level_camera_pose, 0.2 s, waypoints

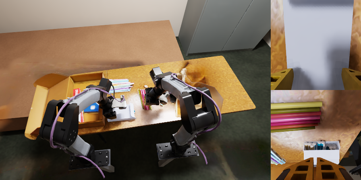R 46 768 396, -43 90 -5, 10 -1 -99, 0. L -142 804 363, 29 96 2, 11 -1 -99, 60. Camera 854, -2 85 53, 100 2 0
R511692349457590495510499401000 L465701341529596502511499401060

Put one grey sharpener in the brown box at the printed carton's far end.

R518685349462592494518501402000 L473693344528596508526501403055
